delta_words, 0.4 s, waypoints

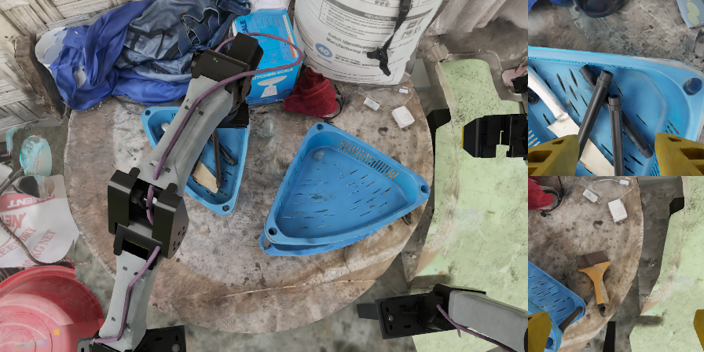R 424 530 265, -3 89 46, 100 0 8, 94. L -50 728 379, -14 97 21, 99 12 10, 50. Camera 832, 6 94 33, 100 -7 0

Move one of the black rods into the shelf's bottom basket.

L left 2 down 5 near 6 tipnear 2 ccw 1 tipleft 2 close 1
